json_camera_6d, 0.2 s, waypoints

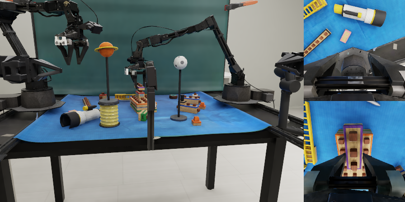R -61 -75 1078, -2 97 23, 95 -5 30, 31. L -311 -158 846, -1 98 21, -29 20 -94, 56. Camera 274, 0 -98 -22
{"right": {"position": [-0.061, -0.075, 1.078], "rotation": [-0.303, -0.222, 0.927, 0.953, -0.049, 0.300], "gripper": 0.031}, "left": {"position": [-0.311, -0.158, 0.846], "rotation": [0.958, 0.069, -0.278, -0.286, 0.197, -0.938], "gripper": 0.056}}

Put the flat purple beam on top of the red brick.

{"right": {"position": [-0.060, -0.072, 1.078], "rotation": [-0.307, -0.220, 0.926, 0.952, -0.058, 0.302], "gripper": 0.019}, "left": {"position": [-0.311, -0.158, 0.845], "rotation": [0.958, 0.070, -0.279, -0.287, 0.197, -0.937], "gripper": 0.056}}
